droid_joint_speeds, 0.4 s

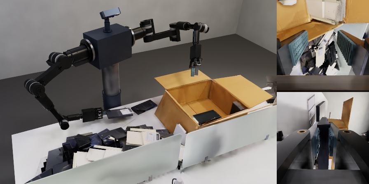R joints -80 21 -90 20 -60 -92, 159 -154 64, 31 94 -12, -4 14 99, 11. L joints -16 23 -84 65 -71 102, 574 317 402, 43 -47 -77, 72 -32 61, 48. Camera 1503 -1044 1344, -61 55 -56, 67 75 0

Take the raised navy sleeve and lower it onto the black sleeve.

[0.02, -0.02, 0.00, -0.04, 0.03, -0.56, 0.92, 0.00, 0.00, 0.00, 0.00, 0.00, 0.00, 0.41]
